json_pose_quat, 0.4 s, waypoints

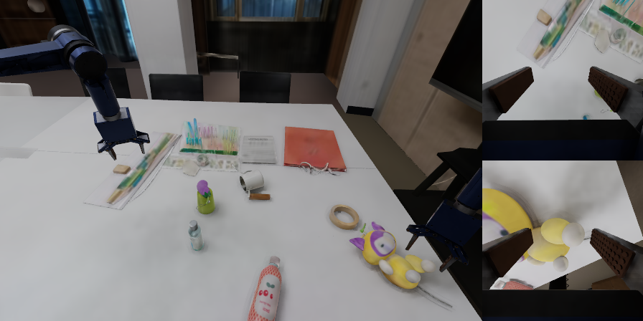R 355 -527 75, -16 19 -97, -76 -65 0, 75. L 619 337 265, 35 15 -92, 38 -92 0, 75. Base. Camera 19 2 688, 80 -2 -60, -3 -100 0
{"right": {"position": [0.355, -0.527, 0.075], "rotation": [0.055, -0.900, 0.418, 0.114], "gripper": 0.075}, "left": {"position": [0.619, 0.337, 0.265], "rotation": [0.040, -0.962, -0.190, -0.191], "gripper": 0.075}, "base": [0.000, 0.000, 0.000]}

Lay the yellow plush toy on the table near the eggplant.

{"right": {"position": [0.351, -0.521, 0.046]}}
